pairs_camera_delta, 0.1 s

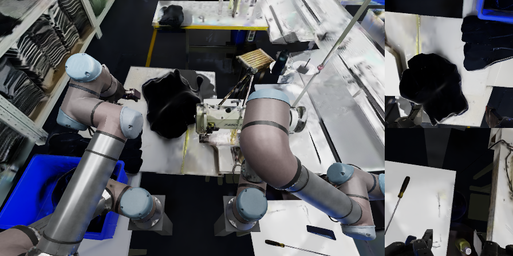R 579 312 856, -14 42 89, -11 -90 41, 60. L -279 -119 777, 1 11 99, -100 1 1, 87. Camera 1097, 0 -55 -83

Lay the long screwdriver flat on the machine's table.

R: position x=-25 y=+121 z=+22 rotation rx=-4.8 ry=-0.9 rz=+13.1 grip=-1
